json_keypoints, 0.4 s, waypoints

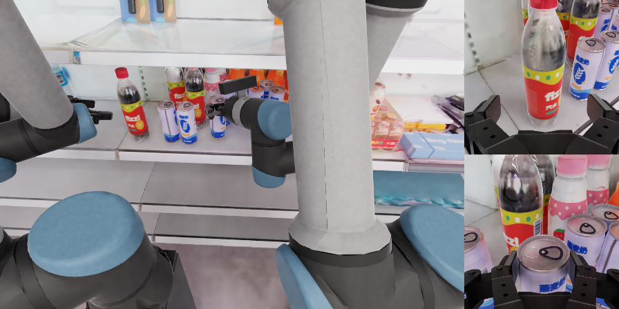R 467 106 121, 78 51 -37, 54 -84 0, 48. L 382 417 147, 71 -53 -47, -59 -80 0, 85. Camera -151 39 501, 73 3 -69, 5 -100 1
{"right": {"points": [373.4, 45.4, 165.9, 448.3, 134.5, 121.2, 485.1, 77.9, 120.9]}, "left": {"points": [297.2, 480.1, 203.8, 351.1, 374.8, 147.4, 413.4, 459.2, 146.9]}}

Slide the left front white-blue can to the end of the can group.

{"right": {"points": [359.8, 60.7, 163.0, 427.0, 150.6, 118.3, 447.1, 131.2, 118.3]}, "left": {"points": [297.2, 479.9, 204.0, 351.1, 374.7, 147.5, 413.3, 459.3, 147.0]}}
